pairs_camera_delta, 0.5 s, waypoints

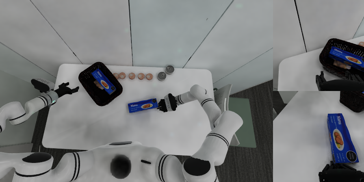R 155 116 939, -54 33 77, -19 -94 27, 1. L -402 -30 829, 27 -39 88, 92 37 -12, 61. Camera 958, -1 -28 -96

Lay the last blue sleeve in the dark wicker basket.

R: position x=-24 y=-38 z=-105 rotation rx=+0.2 ry=+3.7 rz=+5.3 grip=-1 | L: position x=+0 y=+0 z=+0 rotation rx=+0.1 ry=+0.0 rz=+0.0 grip=+1
